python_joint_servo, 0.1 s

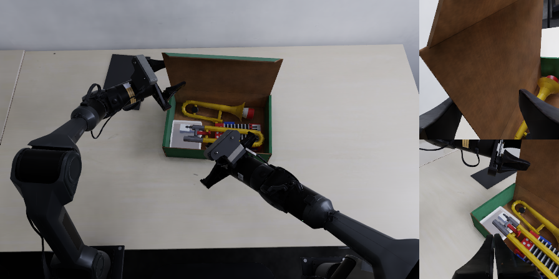R joints 48 85 -49 -5 4 5, 279 15 214, 56 61 -56, 75 -66 2, 0. L joints -1 118 -71 73 -52 -33, 500 127 202, 60 -76 -23, -79 -55 -27, 64. Camera 9 -2 911, 39 3 -92, 5 -100 -1
right.servo_j([0.845, 1.490, -0.857, -0.088, 0.062, 0.087])
right.gripper.move(0.000)
left.servo_j([-0.014, 2.056, -1.244, 1.279, -0.910, -0.573])
left.gripper.move(0.064)

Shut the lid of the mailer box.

right.servo_j([0.845, 1.490, -0.857, -0.089, 0.064, 0.087])
left.servo_j([0.006, 2.023, -1.108, 1.225, -0.992, -0.257])
left.gripper.move(0.065)
